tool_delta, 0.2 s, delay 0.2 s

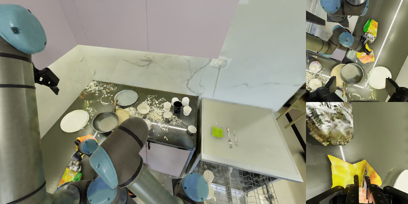R -518 901 407, -58 75 33, -65 -67 37, 12. L -407 336 362, -4 99 12, -99 -3 -10, 87. Camera 935, -1 74 68, 100 2 0

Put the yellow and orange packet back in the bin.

R500500500500500500488 L500500500500500500501
